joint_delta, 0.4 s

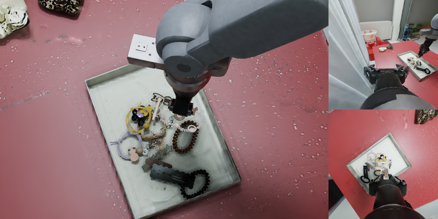R joints 37 85 -114 94 121 -38 9, 401 -47 70, 0 -1 -100, 87 -49 1, 21. L joints 129 -71 -74 -136 -27 30 31, 300 345 213, 78 -21 -59, -27 -96 -2, 102. Camera 109 69 1021, 30 -8 -95, -26 -97 0

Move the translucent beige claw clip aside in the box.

R511497503504501496498493
